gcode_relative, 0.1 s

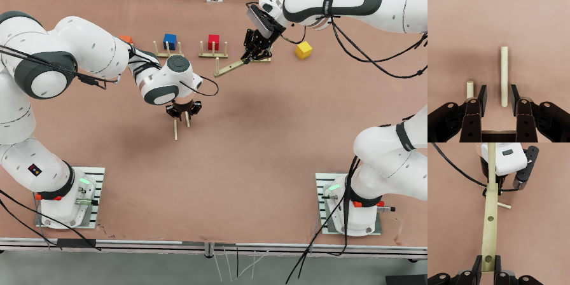R 427 -118 243, -30 54 -79, 87 49 0, 17. L 298 109 31, 0 0 -100, 18 -98 0, 34. Camera -315 0 1169, 40 -1 -91, 2 -100 2

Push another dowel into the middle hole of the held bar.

T1 G91 G1 X0.0 Y0.0 Z0.0 A0.0 B0.0 C0.0 S0.0
T2 G91 G1 X-0.1 Y0.1 Z-1.3 A0.0 B0.0 C0.0 S34.8
